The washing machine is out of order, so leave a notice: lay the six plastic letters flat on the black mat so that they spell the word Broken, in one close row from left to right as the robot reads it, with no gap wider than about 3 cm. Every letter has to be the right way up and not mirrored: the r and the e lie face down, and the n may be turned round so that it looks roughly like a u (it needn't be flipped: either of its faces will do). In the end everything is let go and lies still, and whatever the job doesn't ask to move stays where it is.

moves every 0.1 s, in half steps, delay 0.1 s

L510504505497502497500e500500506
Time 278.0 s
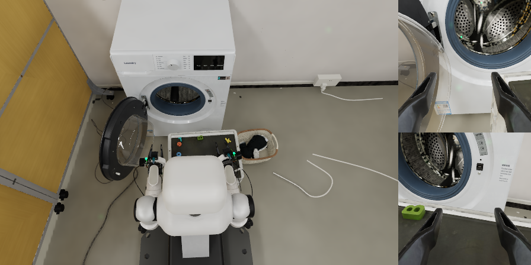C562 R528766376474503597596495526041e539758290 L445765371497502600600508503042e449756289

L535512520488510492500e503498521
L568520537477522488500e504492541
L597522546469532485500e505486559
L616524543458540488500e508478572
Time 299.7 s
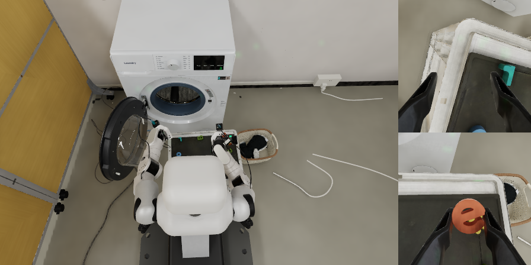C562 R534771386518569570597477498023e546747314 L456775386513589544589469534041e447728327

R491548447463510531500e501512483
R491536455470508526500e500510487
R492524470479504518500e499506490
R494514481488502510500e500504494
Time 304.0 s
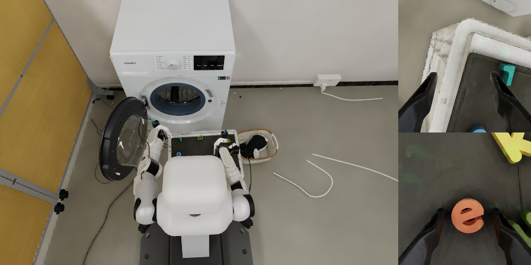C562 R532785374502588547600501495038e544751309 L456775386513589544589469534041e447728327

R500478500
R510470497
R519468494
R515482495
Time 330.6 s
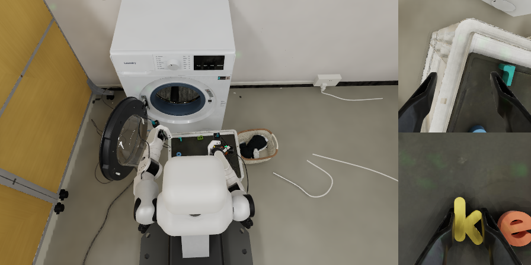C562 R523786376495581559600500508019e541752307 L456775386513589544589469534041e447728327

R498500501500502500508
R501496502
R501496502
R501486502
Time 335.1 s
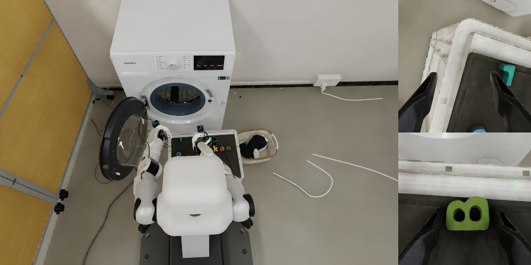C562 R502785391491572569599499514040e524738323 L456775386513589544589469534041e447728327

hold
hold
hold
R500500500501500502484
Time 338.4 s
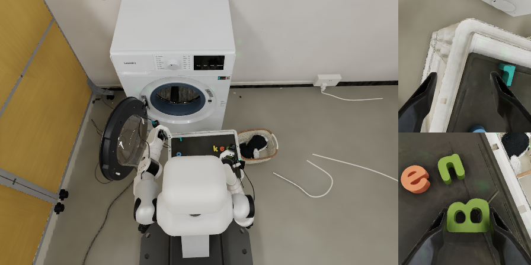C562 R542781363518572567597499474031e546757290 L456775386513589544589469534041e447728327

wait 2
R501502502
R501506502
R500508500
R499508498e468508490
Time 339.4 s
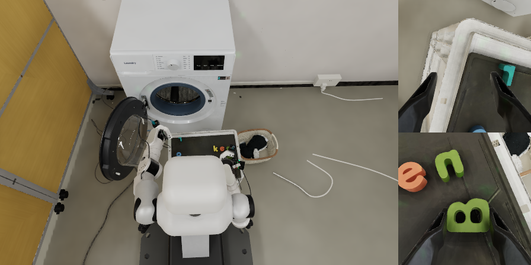C562 R542783363518572567597499474031e541758289 L456775386513589544589469534041e447728327

R500510500
R499510498
R499508498e485502497
R498504501e487502498
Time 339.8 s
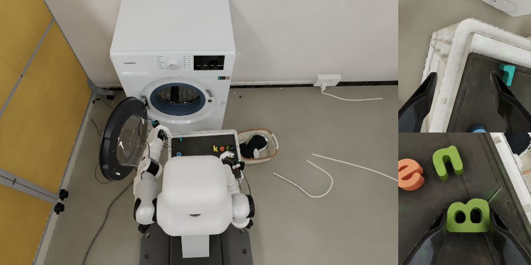C562 R542785363518572567597499474031e541758289 L456775386513589544589469534041e447728327

hold
hold
hold
R500500500500500500514
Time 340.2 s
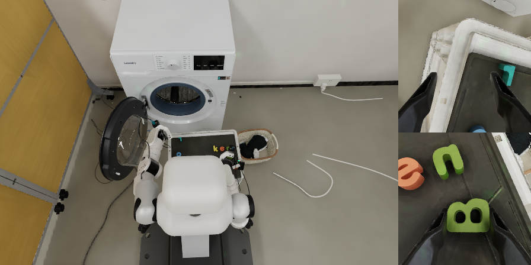C562 R542785363518572567597500474031e540758288 L456775386513589544589469534041e447728327

R500500500500500500510
R500500500500500500507
R499498498
R500484500
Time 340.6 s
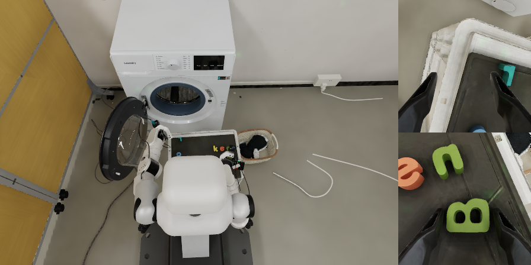C562 R542785363518572567596500474040e540758288 L456775386513589544589469534041e447728327

R500470500
R501480502497486497500
R500492503493470495500
R500498500492468494500
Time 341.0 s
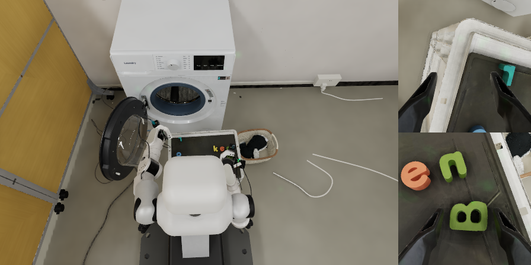C562 R542782363514574566598498482040e542757289 L456775386513589544589469534041e447728327

R503498500492468494500
R502498499490466495500
R503496500492468494500
R504496502492468494500
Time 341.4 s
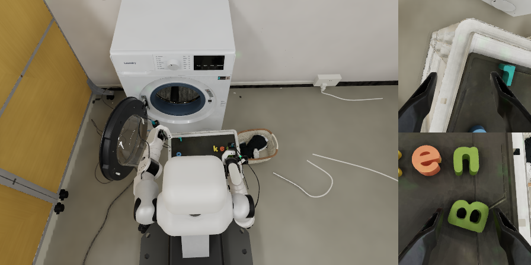C562 R542782362500578562600494507040e549756289 L456775386513589544589469534041e447728327

R503496500490468495500
R503498500492468494500
R503498500492466494500
R503498500489466493500
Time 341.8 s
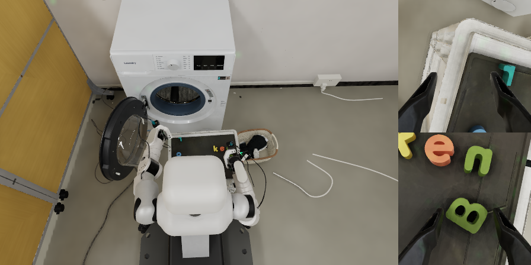C562 R542782362488582556594492532040e555753291 L456775386513589544589469534041e447728327

R503498500491468492500
R503498500492468494500
R503498500490466495500
R503498500492466494500
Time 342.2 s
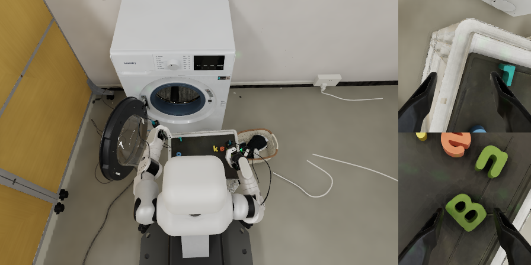C562 R542782362479587545583491556040e560750295 L456775386513589544589469534041e447728327

R503498500492468494500
R503498500489468493500e528470526
R501496502492468494500e530466529
R504496502492466494500
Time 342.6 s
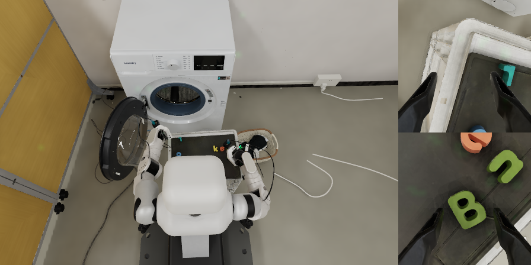C562 R542781362472591532566493575040e564746300 L456775386513589544589469534041e447728327

R503498500492466494500
R503498500492468494500
R503498500489468493500e519460534
R504496502491466492500e533426545
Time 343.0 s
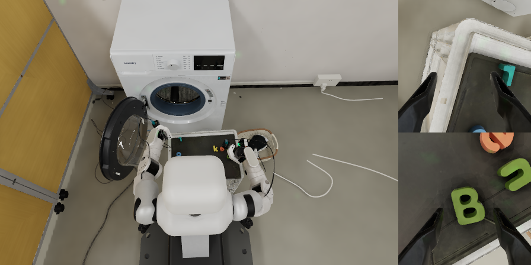C562 R542781361469593518544497590040e566740305 L456775386513589544589469534041e447728327

R507496502492466491500
R507496502495480494500
R508496503500494497500e505476512
R504498502
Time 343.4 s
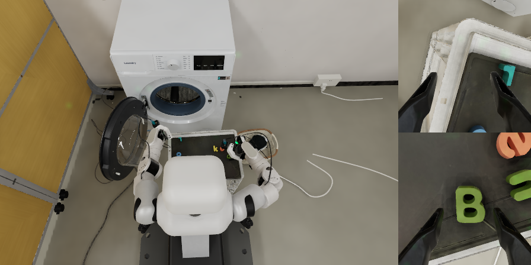C562 R542781361470595508528500596040e570728313 L456775386513589544589469534041e447728327

hold
hold
hold
R500502500
R500506500
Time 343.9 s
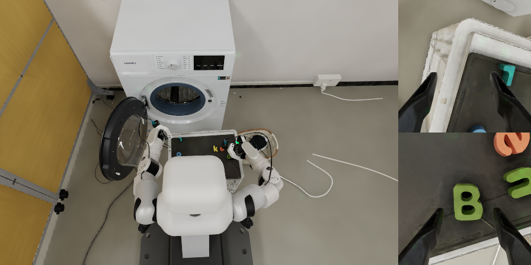C562 R543781361470595509528500596040e571727313 L456775386513589544589469534041e447728327

R500508500
R499508498
R499508498e499490508
R499510498e498488510
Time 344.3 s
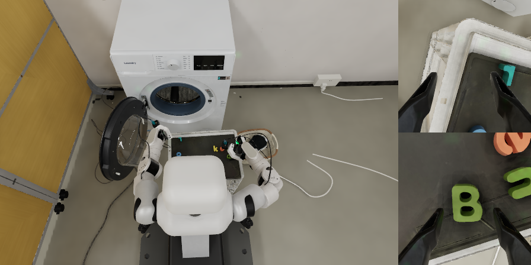C562 R543783361470595509528500596040e570727313 L456775386513589544589469534041e447728327

R503506503
R501506502
R498506501
R500508500
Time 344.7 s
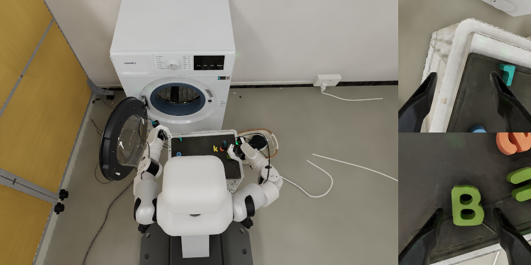C562 R543784362470595509528499596040e570726314 L456775386513589544589469534041e447728327

R499510498
R499506498e498488510
Re499486508
R503498503
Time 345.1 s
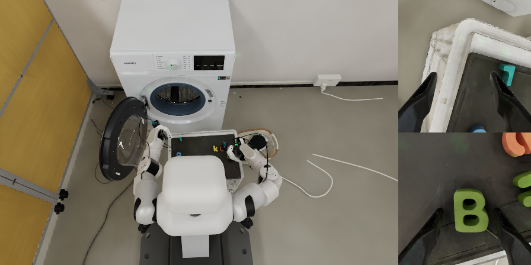C562 R542785361470595509528500596040e570726315 L456775386513589544589469534041e447728327

hold
hold
hold
hold
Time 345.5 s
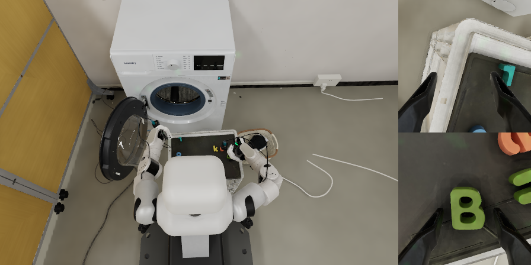C562 R543785361470595509528500596040e570725315 L456775386513589544589469534041e447728327

R500500500500500500478
R500498500500500500478
R500498500500500500488
R500500500500500500494
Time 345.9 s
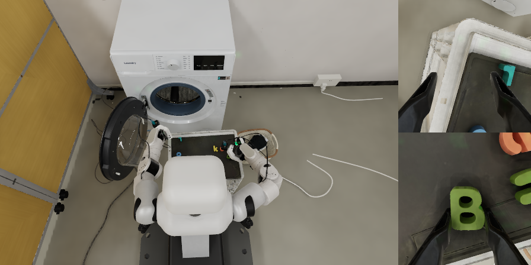C562 R543785361470595509528500596024e570725315 L456775386513589544589469534041e447728327

R500500500500500500494
R500500500500500500494
R500488500500500500504
R500476500
R493468504
R481466506
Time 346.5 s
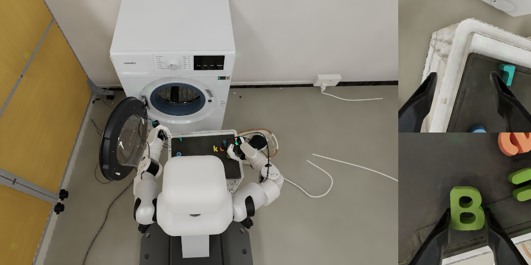C562 R542782361470595508528500596024e571724315 L456775386513589544589469534041e447728327

R485480505
R497494503
hold
hold
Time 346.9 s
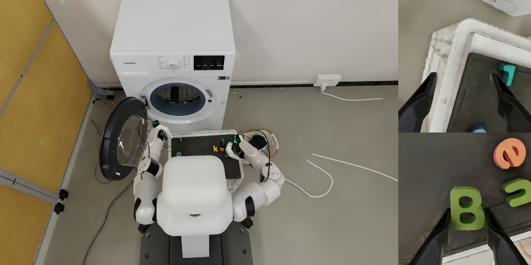C562 R540779362470595509528500596024e571722315 L456775386513589544589469534041e447728327

R498500504e497502503
R493500514505504496500e492504506
R484502524509506495500e486510512
R475502535513510494500e479516515
R470504542516516494500e473522518
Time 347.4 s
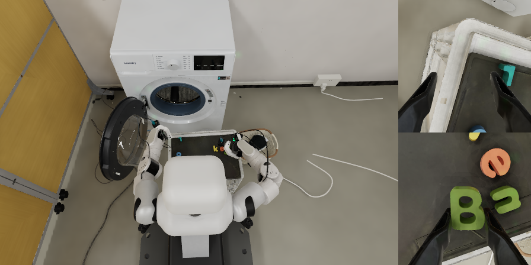C562 R538779366474595515531494595024e568724317 L456775386513589544589469534041e447728327

R462504545518520493500e466526519
R455502546519526494500e459528519
R450498543517530499500e455530518
R449496538516534500500e450530516
